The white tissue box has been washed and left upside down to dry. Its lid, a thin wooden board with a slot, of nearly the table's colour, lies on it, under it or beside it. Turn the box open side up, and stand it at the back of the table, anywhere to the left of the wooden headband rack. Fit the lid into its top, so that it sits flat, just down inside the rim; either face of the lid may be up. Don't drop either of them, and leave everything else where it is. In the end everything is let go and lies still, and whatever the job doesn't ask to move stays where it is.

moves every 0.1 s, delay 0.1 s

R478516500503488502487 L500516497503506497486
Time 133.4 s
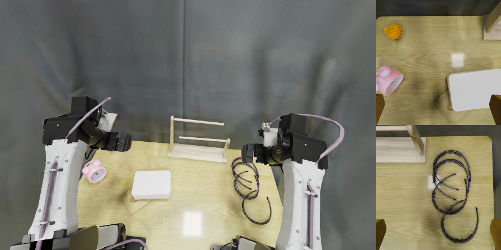C546 R573627333504588547600501491094 L435625345505587550600499492094

R455531500507476504487 L500532493506513493486
R436539496509466506480 L502542489509519491480
R430535494511462507486 L507540489511524489486
R429535494512461507480 L511538490513527488480
R428537494511460508486 L512538492514528488486
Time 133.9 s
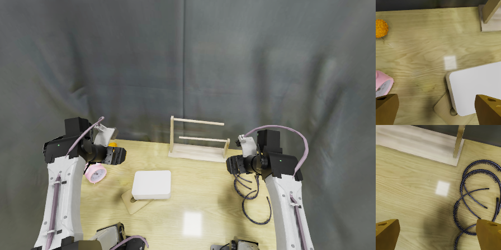C546 R554643335484584552597504525065 L432642341519583552598491480064

R428538492510460508480 L512537492515528488480
R429537492510460508486 L512535493517528489486
R430537491511460508480 L511534494519528489480
R430537490510460508486 L509535495519528489486
R431542489508460507480 L508535495520527489480
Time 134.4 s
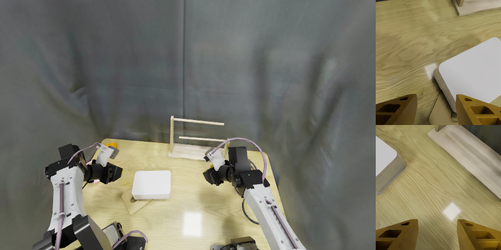C546 R526661336451572548571502570031 L433662336547572551585477453030

R431544489507460507486 L506535495522527490486
R432543488508460507480 L505535495522526490480
R433542487508459507486 L504535495523525491486
R456527487505471505500 L503520498521517495500
R478510489503483503500 L501505502518510499500
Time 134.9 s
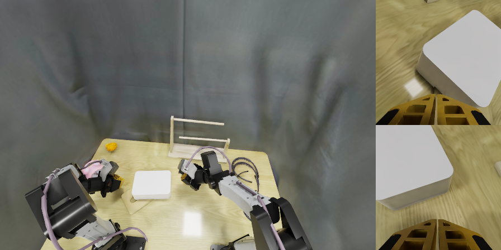C546 R499682336428565524528496596000 L435681332573555540562470428000

R490493496504492504500 L500494505514504501500
R493491499503495504500 L499494505509501500500
R494491499502496504500 L499495504506499499500
R494492499502497503500 L499495504505498498500
R495493500502498503500 L499496503503498498500
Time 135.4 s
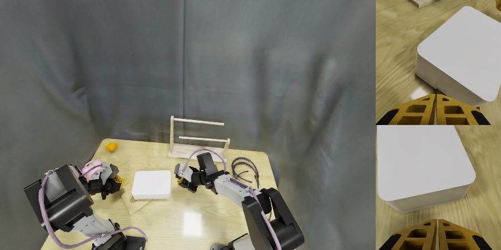C546 R496684334425563518519495598000 L435681332576551541557480421000

R497494501 L500498502
R499496501
R499497501
R500497502
R500497502
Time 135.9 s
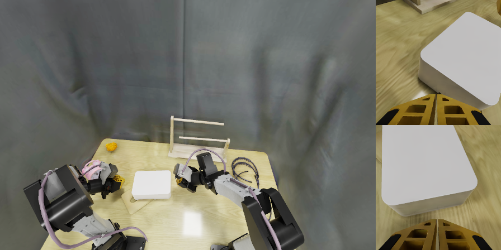C546 R495683334423561517518495598000 L435680333576548544558481421000

R500497502
R500498502
R500498502
R500498502
R500498501
R500498501
R500498501
R500498501
R500498501
R500498501
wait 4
R499513501 L502514500
R497527500 L505527501500501501500
R496538496497500498500 L510530500
R496551486490501495500 L514524499498501498500
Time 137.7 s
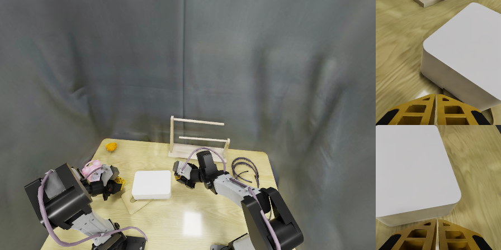C546 R493681338421556523518486597000 L435686333575549545559483421000

R496545484490501495500 L516514500498501497500
R496535486491502495500 L516506500498501497500
R496528487491502495500 L516500501498500497500
R495525487492501496500 L516497502499500497500
R490517485493498499500 L518493500500500495500
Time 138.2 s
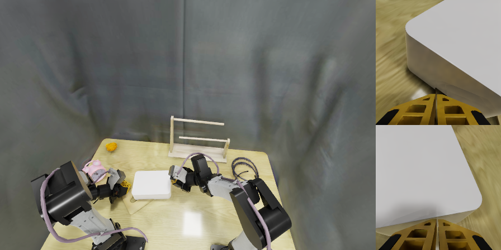C546 R489687336420557520516488598000 L440693332576550542558480421000

R486511482493495501500 L519491499500501493500
R483506479493492503500 L520491497500502492500
R478500475494489506500 L524490495499503490500
R479497475494489506500 L523486495500503490500
R479494474494489505500 L522482496500503490500
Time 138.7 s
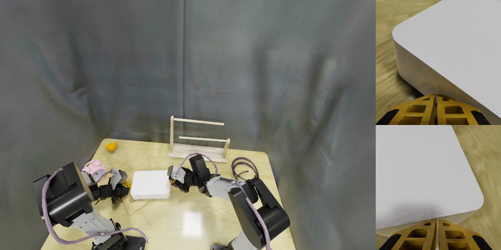C546 R487687336420557520517488598000 L441693332575550542558478422000

R486483473486490505500 L527470497495503490500
R491471472480492505500 L532458500490503488500
R495464476475495509500 L536458503484502487500
R498466481473498511500 L536465505479501487500
R514481488467505506500 L527473509474499492500
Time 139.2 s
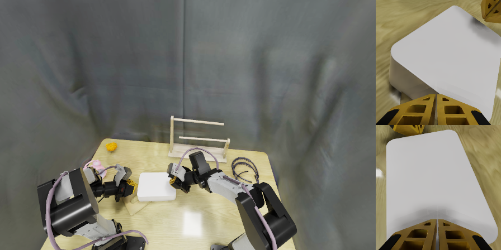C546 R487681330420559507514508599000 L451685329581549530552461424000

R524487495464509502500 L524474511471498495500
R526487500462512501500 L525477509466498498500
R525489501462512501500 L526480508464498499500
R526496502459513501500 L527484508462498500500
R527501502458514500500 L528488507459498501500
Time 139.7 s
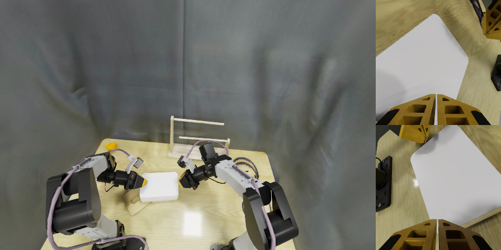C546 R498674327419558489528553580000 L463677330585552506547430447000

R527503504459515499500 L529492506459498502500
R527504505460514499500 L529494507461498503500
R526508505462514498500 L528497507462498504500
R526511506464513497500 L527498507464498504500
R524513504466512497500 L526500507467498504500
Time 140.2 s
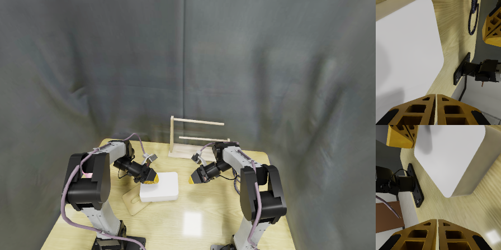C546 R510673328418551475542584533000 L475676330583550476549413492000

R523515504468511497500 L526501507470498504500
R520516503471509497500 L524500507474498503500
R519515502474508496500 L522499507477498503500
R512519500482505497500 L515503507486499501500
R508523499489503498500 L509508507494499500500
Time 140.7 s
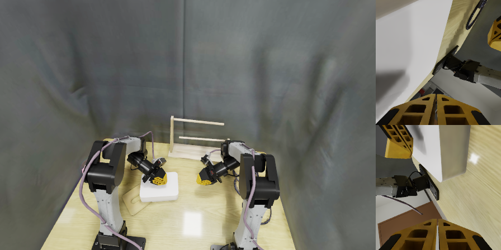C546 R519675329415543469546589495000 L483679330580542458555421526000

R504524497492501498500 L505509505
R504524495493500498500 L505508505
R508523492492499496500 L500508502501501502500
R512524490491499494500 L495511500500502504500
R516523488492498493500 L490513498501504506500
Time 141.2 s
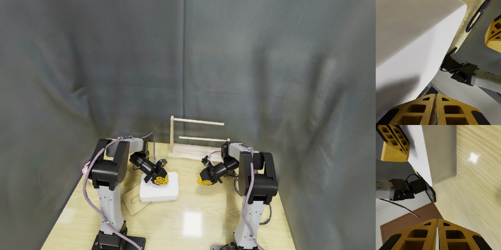C546 R520679330416544469548588494000 L484681331581541457555422530000

R519521487492498492500 L487514496501506508500
R520519486492498492500 L482514496501506509500
R521517486492497493500 L477514496501506509500
R523513486492498495500 L470513496501506509500
R526510487492498497500 L467512496502507508500
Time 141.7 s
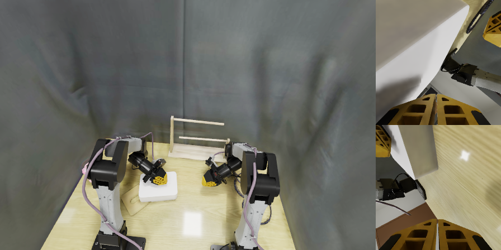C546 R526682329420550467555584493000 L482682331581542458556423531000

R529501490500501492514 L473511489516504515514
R530494493508504485510 L481509484530500522508
R531484493514506479517 L484507476537497529507
R531477489513509477509 L486506471531491532500
R532481488511511476516 L491500473530486528508
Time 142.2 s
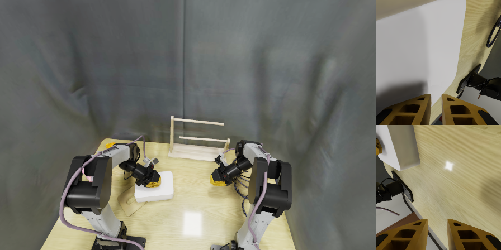C546 R536677330427565480566575502018 L475683328573566483568426504009

R533486488509512476511 L493497477531483526506
R534486489509513476516 L493498481531481524508
R534484490510513475512 L493500486533479524506
R535480492511514474523 L494502493535477524510
R536476494512515473518 L494502501537474523508
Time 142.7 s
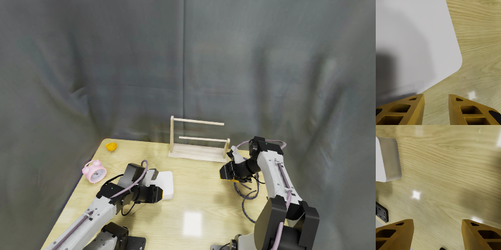C546 R547664329450586510587549508047 L477681316553579531585452476022

R539472498514517473525 L491501509540470523511
R541466502516517472518 L488496516546467522508
R542462505518517471525 L490489519552467521511
R541460506519517470518 L493484518557468520507
R531477503511514479508 L491478517548475511500
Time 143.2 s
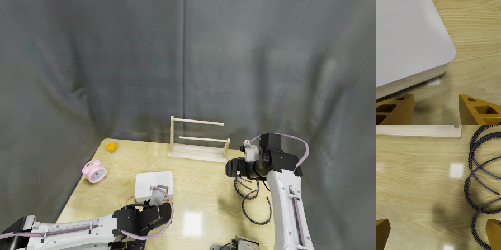C546 R560647330486590541599515501090 L482687312523568569597492476040

R520492500503510487500 L495467517537483498500
R513505500497507493500 L503461515525490488500
R508506501496504496500 L505470509516494491500
R506506501497503497500 L506478506511497494500
R505506502497503498500 L508481504508499495500
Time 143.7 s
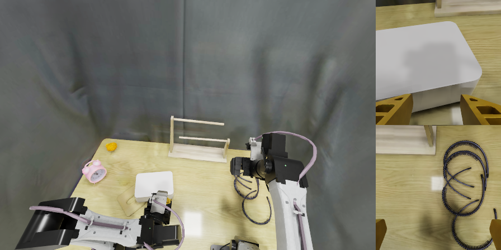C546 R565642330501587549600502494094 L479685316505544590600506492041

R504506501497502499500 L506485503506499497500
R503505501 L504490502504500498500
R501503501 L502494501
hold
hold
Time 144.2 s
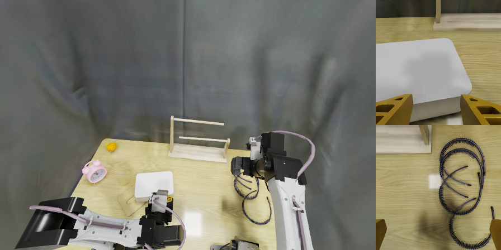C546 R566643330503588547600501492094 L480680317506537593600502493041

hold
hold
R480512501503487502470 L493493516497507500480
R460524502506474504470 L485485533495514499480
R443535498507464506460 L469486539495522509475
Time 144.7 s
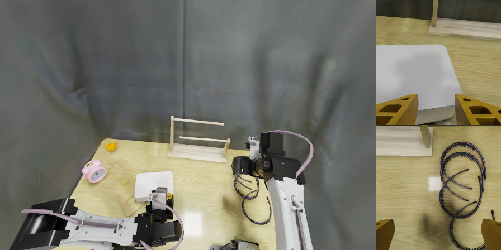C546 R564644332502587550600501496071 L481676320510536593599486495027

R436537494507458507469 L469501533493531521484
R433534493508456508471 L475512523491538521488
R432533492508455508485 L483514515490544514500
R432532491508455508483 L484517505490547508500
R433531490509454508489 L481513501491548501500
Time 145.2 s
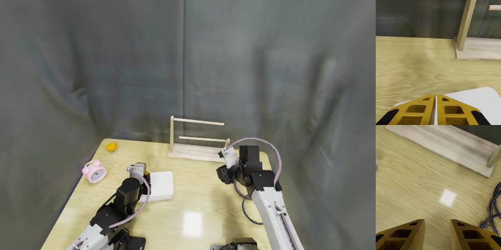C546 R541657335470579554589504545018 L459670338516542589599493486000

R433534489508454507486 L478508496493549496500
R434538488506454507490 L477500493497549492500
R436542486506455507500 L481498484503549489500
R437544485507455507500 L486495481511547488500
R439547482507455507500 L491495478520543490500
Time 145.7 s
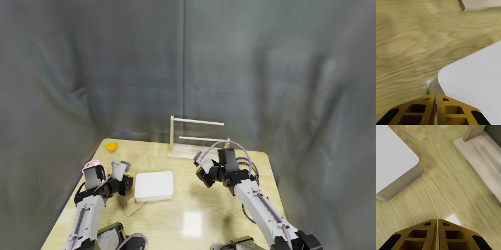C546 R516670338438568539553499585000 L442682335546565561588477459000

R440548481507455507500 L485500478523538493500
R461533481504467506500 L486498487524528498500
R480514483502480505500 L489496496524519502500
R490494491504489506500 L494493504523512505500
R493493494503493505500 L499491507517505503500
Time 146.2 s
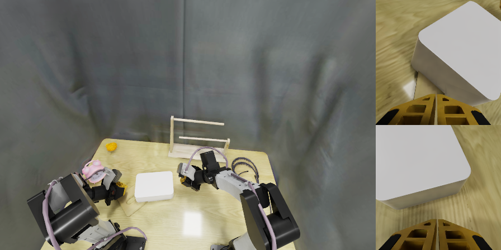C546 R500686335425565515516496599000 L438685327571555544565472430000

R494494495502494504500 L500491506510501498500
R495494495501495504500 L501491505507499496500
R496495496501496503500 L500492506506498495500
R497497497501498502500 L500493505504497495500
R498498499 L501495504503497496500
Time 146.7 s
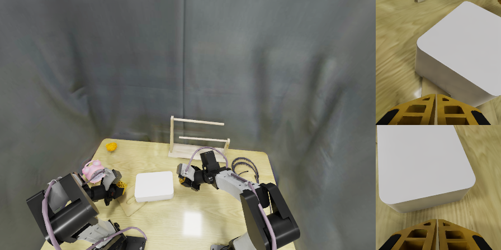C546 R499684334422562512511494599000 L438684328572552546563481424000

L501496502501498497500
L501498501
hold
hold
hold
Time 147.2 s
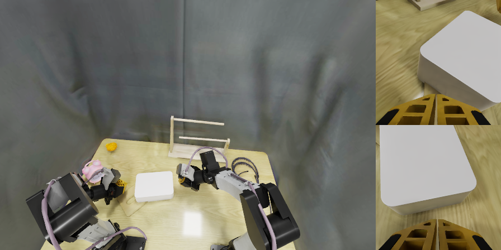C546 R498684334422561512510494599000 L438682329572549549563481425000

hold
R498513501500499500500 L502514499
R496526502 L504527498499498500500
R494536497497499499500 L510532497498498498500
R495541489493499497500 L518529494496499496500
R494532487493500497500 L520519495496499496500
R494524490494501497500 L521511496496500495500
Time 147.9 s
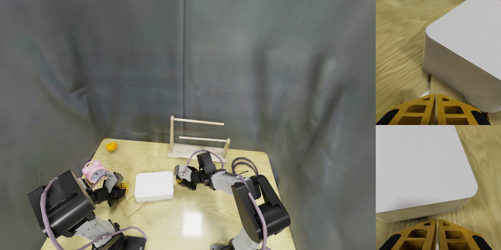C546 R494689337420559513508489599000 L438691330570550552565485426000

R494519490494502497500 L521505496496500495500
R494517490493502497500 L519502497497500496500
R492512487493499499500 L521499494498500494500
R490508485493497501500 L520498493497501492500
R491506486494496502500 L518498493498501493500
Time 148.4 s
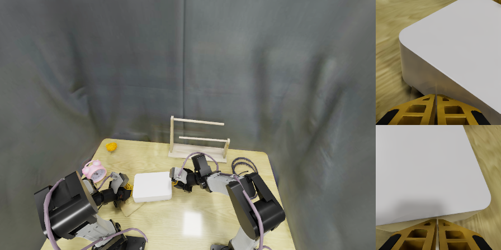C546 R490690335419558511506490599000 L443693329571549550565481426000

R488503483494494503500 L520498492499502492500
R486501481495493504500 L522497491499503491500
R484499479495492505500 L524497490499503491500
R482498478494490506500 L525496489499504490500
R481497476494490507500 L527496489499504489500
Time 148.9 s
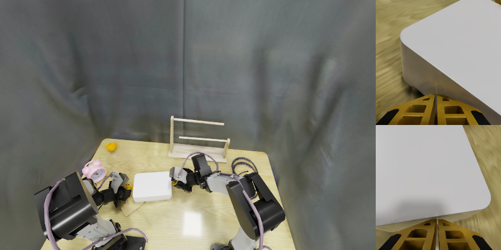C546 R489690335419558511507490599000 L443693330571549551566480427000

R481497476494490507500 L526496489499504489500
R481497476494490507500 L526496489499504489500
R482493475494489506500 L526492489499504490500
R482490474494489506500 L526488490499504489500
R481489475494489507500 L526488490500504490500
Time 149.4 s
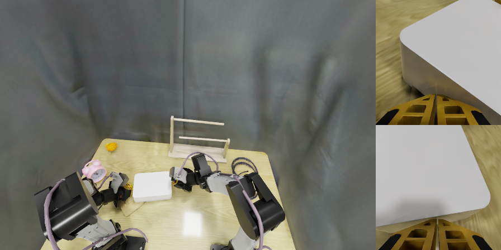C546 R490691335419558511507490599000 L443693329571549551566480427000

R481488477495489507500 L525490491500504489500
R480488477496489507500 L525491492501504489500
R480488477496489508500 L525491492501504489500
R480487478496489508500 L525491492501504489500
R480488478496489508500 L524491493501504489500
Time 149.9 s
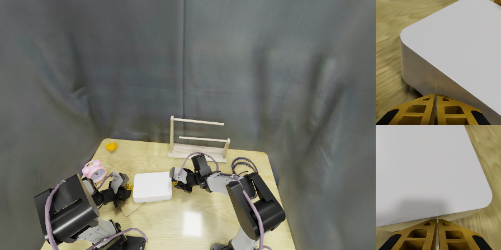C546 R490691334420559511507492599000 L444692329570550550566480427000

R480487478496489508500 L524491493501504489500
R480488478496489508500 L524491493501503489500
R484477478491491507500 L527480494496503487500
R488467478485493506500 L531469496491503485500
R490463482481497507500 L533468498487503483500
R490459491482500510500 L533475499483502482500
R492457498480503512500 L535482498477501482500
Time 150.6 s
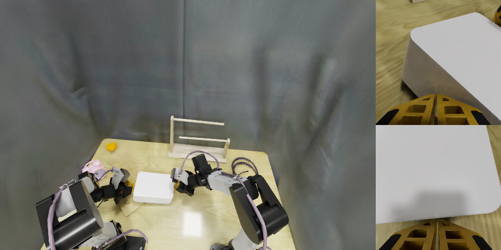C546 R493691329424565501510510599000 L447686330573551545564471429000

R494455501478504512500 L536483497473500483500
R494453502476506513500 L536483497470499483500
R494454503475507513500 L536483497467498483500
R495458503473508513500 L537484498465497484500
R495461503471509513500 L538485498464497484500
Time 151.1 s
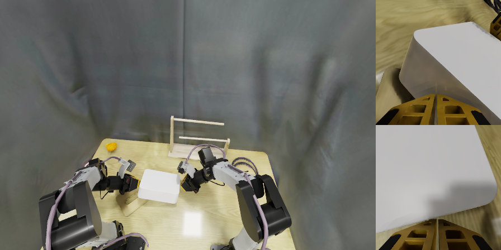C546 R501685329427567492528541587000 L454680332577557528561445444000

R495467503469510513500 L538486499463496485500
R495470503468511513500 L539486500462496486500
R496473504468512513500 L539485501463495487500
R496475505468513513500 L539485502464495487500
R495478506469514512500 L539486503465494488500
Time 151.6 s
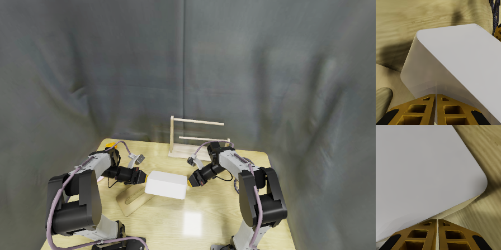C546 R509680329426564480545570556000 L463679333578562504562424479000

R495481506469514512500 L540487504466494489500
R495484507470514511500 L539487504468494490500
R495486507471514511500 L539487504469494491500
R494488508474514511500 L538488506472494491500
R493489508476514511500 L538488506474494491500
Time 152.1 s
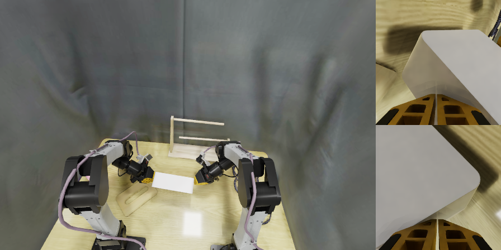C546 R516679329423557470554582516000 L470680333576562483565425516000

R491490508478513510500 L536488505477495491500
R490490509480512510500 L535488505479495491500
R487497509486510511500 L531495504486496491500
R483505508492508511500 L528502503492496490500
R481506507495507512500 L525503502496497489500
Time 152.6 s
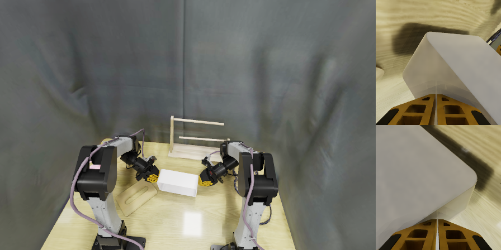C546 R520681329421551466556582492000 L474682334575560471567435536000

R480504504495506512500 L525502499496498488500
R485503500493505510500 L520501495496498490500
R490503498493504508500 L516502494496499493500
R494504496494503505500 L511502493496499495500
R499506494494502502500 L506504493496500498500
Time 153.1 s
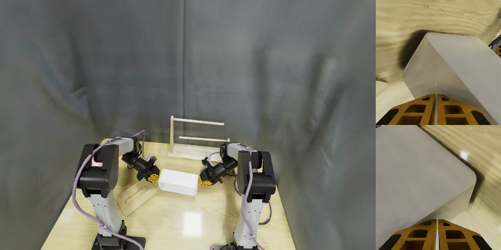C546 R521685332420551468556583491000 L475686337575560472566435538000

R504506493494501501500 L500505493497500499500
R509506492494501500500 L495505494497501501500
R516505492494501500500 L488504494
R523504492495501500500 L481502495
R531496492504503491514 L482500494515501509514
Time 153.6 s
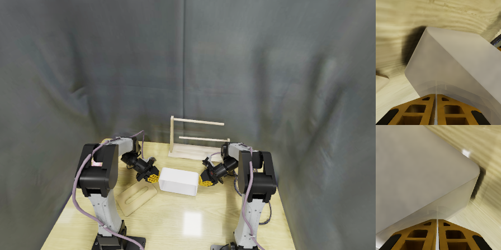C546 R522684331419549467555583489000 L473685335575559471565437541000

R535488492512505482512 L487498491531502517508
R537477489517508475520 L491491482539502524508
R539470490518510471512 L492489477538500526500
R541474489516513470518 L492496477536498527509
R542478489514514469513 L491502477534495528507
